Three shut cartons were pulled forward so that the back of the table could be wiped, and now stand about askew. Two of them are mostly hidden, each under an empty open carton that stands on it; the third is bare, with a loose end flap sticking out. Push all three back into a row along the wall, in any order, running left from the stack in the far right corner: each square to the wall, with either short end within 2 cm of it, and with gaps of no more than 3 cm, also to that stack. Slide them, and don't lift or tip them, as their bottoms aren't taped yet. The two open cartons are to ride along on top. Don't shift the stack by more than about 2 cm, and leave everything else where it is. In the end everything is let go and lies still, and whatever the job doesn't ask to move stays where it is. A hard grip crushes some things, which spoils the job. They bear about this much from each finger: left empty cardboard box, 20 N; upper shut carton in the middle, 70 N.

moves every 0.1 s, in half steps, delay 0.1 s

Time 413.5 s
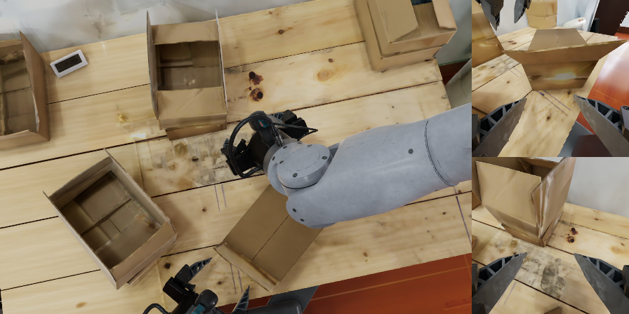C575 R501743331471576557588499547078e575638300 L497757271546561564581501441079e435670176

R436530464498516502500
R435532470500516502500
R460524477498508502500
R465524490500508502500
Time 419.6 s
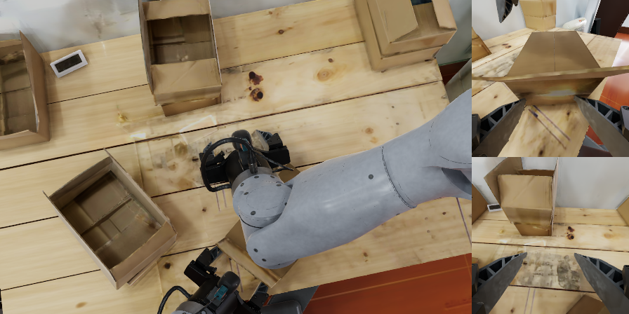C575 R502736327482570569597500525078e573642299 L506758278546562564581501441079e442676181

R544458467 L513498515
R546458467504498501500 L515498517
R548462465 L516498520
R551468462 L516498522
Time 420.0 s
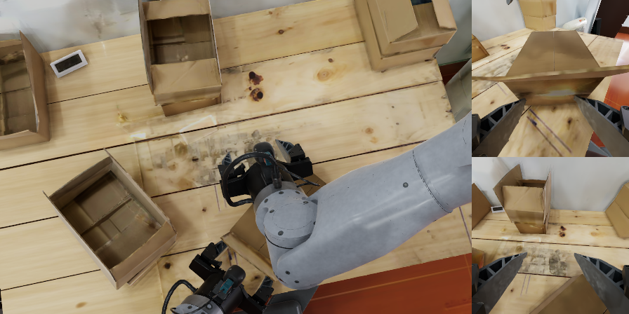C575 R511729319482569570597500526078e581637299 L508758282546562564581501441079e444678183

R551472462 L515498524
R552474460502498500500 L517498526
R552478458 L519496527
R554484456502500502500 L519496527
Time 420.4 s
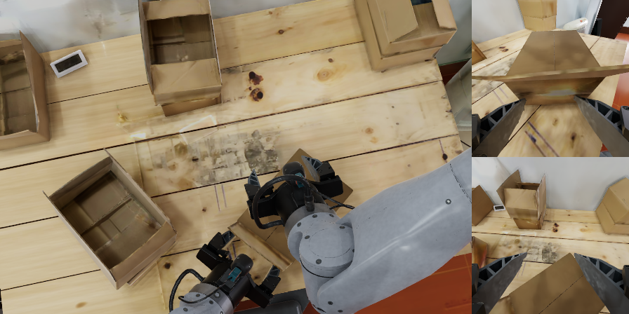C575 R521724310481569570596500527078e589634296 L511758286546562564581501441079e446680187

R554490456 L519498527
R555494455502500500500 L517498526500502498500
R555498455 L519498527
R556506451 L519498527
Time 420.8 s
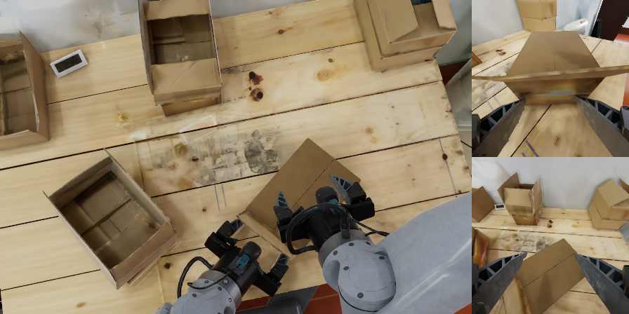C575 R532723302480567571596500528078e597635292 L515759291547562563580500440079e449682190

R556512451502502500500 L519496527
R554516450e558526447 L519496527
R552526448e564528438 L521498527
R558530451500502500500 L521498527
